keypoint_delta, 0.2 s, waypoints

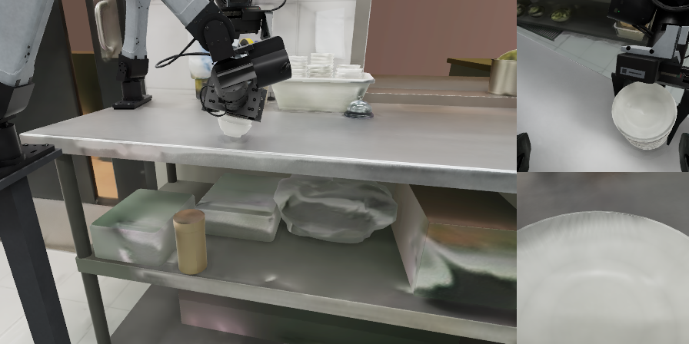R -46 137 724, 0 45 89, 98 18 -9, 72. L -20 4 799, 32 54 -78, -94 6 -35, 98. Camera 557, 0 37 93, 100 0 0

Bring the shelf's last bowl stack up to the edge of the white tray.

R508480502546497501469473511 L494524448455504511474515480
